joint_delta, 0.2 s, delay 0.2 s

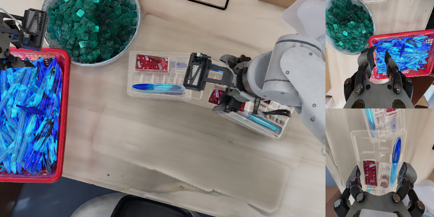R joints -16 -60 2 -78 -30 -37 54, 439 -58 98, 0 34 -94, 100 -1 0, 105. L joints 13 -16 1 -89 46 -57 -18, 385 346 162, 6 -43 -90, -99 -15 0, 24. Camera 232 22 926, 15 4 -99, 26 -97 0

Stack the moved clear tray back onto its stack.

R496291512699453412483497 L500500500500500500500499
